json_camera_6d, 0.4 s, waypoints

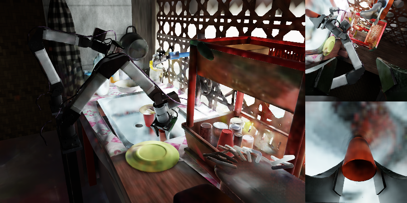R 54 173 1224, 23 72 66, 82 22 -52, 54. L -176 -248 1315, 90 40 -18, 36 -91 -23, 86. Camera 550, 0 -93 -37
{"right": {"position": [0.054, 0.173, 1.224], "rotation": [0.518, -0.660, 0.544, 0.825, 0.217, -0.522], "gripper": 0.054}, "left": {"position": [-0.176, -0.248, 1.315], "rotation": [0.251, -0.141, 0.958, 0.356, -0.907, -0.226], "gripper": 0.086}}

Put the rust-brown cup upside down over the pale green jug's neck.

{"right": {"position": [0.054, 0.173, 1.224], "rotation": [0.521, -0.659, 0.543, 0.823, 0.218, -0.524], "gripper": 0.014}, "left": {"position": [-0.180, -0.226, 1.313], "rotation": [0.271, -0.070, 0.960, 0.405, -0.897, -0.179], "gripper": 0.087}}
